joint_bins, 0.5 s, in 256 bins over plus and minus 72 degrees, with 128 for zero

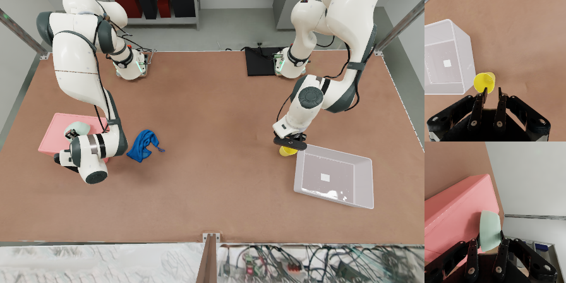R joints 24 49 -24 -83 -25 78 50, 506 -641 167, -63 -67 -38, -27 -28 92, 48. L joints -26 13 6 -126 12 138 -8, 533 374 140, 5 15 -99, -36 -92 -16, 32. Camera 823 27 941, -34 -1 -94, 0 100 -2

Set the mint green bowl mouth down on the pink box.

128 126 128 128 133 133 128 254 129 140 130 128 129 140 127 92
